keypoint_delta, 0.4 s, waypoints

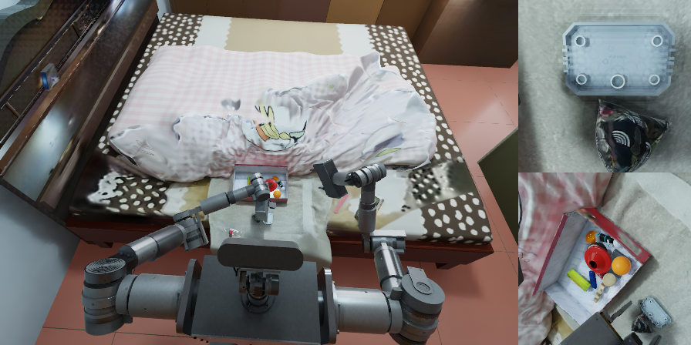R 270 991 639, -23 82 53, 45 57 -68, 80. L 58 1214 582, 17 98 -1, -10 1 -99, 80. Camera 1263, 2 83 56, 100 -2 0

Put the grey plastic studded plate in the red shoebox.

R499502499497498504502503498 L509532492502499499502500499
